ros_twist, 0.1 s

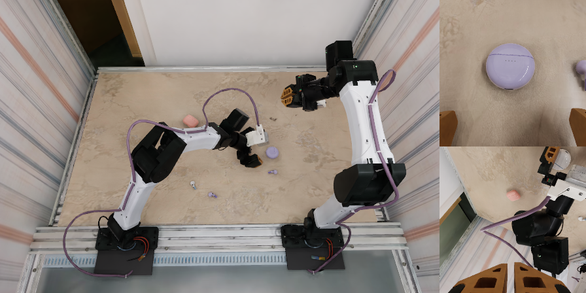R 341 -198 301, 31 61 -73, -91 -4 -42, 3. L 311 -148 31, 1 -73 -68, -100 -4 3, 85. Camera -174 0 939, 49 0 -87, -1 -100 0

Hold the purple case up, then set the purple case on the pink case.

right_twist: {linear: {x: 0.000, y: 0.000, z: 0.000}, angular: {x: 0.00, y: 0.00, z: 0.00}}
right_gripper: {position: 0.002}
left_twist: {linear: {x: 0.000, y: 0.003, z: -0.001}, angular: {x: 0.00, y: 0.00, z: 0.00}}
left_gripper: {position: 0.085}
